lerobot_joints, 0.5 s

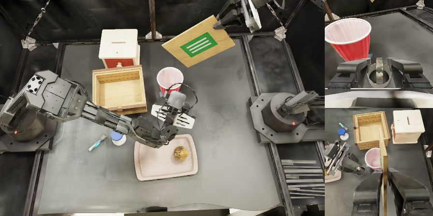R joints -59 -30 24 47 70 -65, 168 -193 344, -1 79 -62, 100 0 -1, 5. L joints -14 44 -11 74 68 -118, 60 -100 74, 82 -37 -43, -41 -91 1, 32. Camera -319 -28 818, 43 0 -90, -3 -100 -1
{"right_j1.pos": -59.5, "right_j2.pos": -30.1, "right_j3.pos": 24.5, "right_j4.pos": 46.7, "right_j5.pos": 69.8, "right_j6.pos": -64.6, "right_grip.pos": 9, "left_j1.pos": -13.9, "left_j2.pos": 44.3, "left_j3.pos": -10.8, "left_j4.pos": 73.6, "left_j5.pos": 68.4, "left_j6.pos": -118.3, "left_grip.pos": 51}

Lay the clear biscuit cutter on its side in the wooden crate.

{"right_j1.pos": -59.5, "right_j2.pos": -30.1, "right_j3.pos": 24.5, "right_j4.pos": 46.7, "right_j5.pos": 69.8, "right_j6.pos": -64.6, "right_grip.pos": 0, "left_j1.pos": -13.9, "left_j2.pos": 44.2, "left_j3.pos": -10.8, "left_j4.pos": 73.6, "left_j5.pos": 68.4, "left_j6.pos": -118.4, "left_grip.pos": 0}
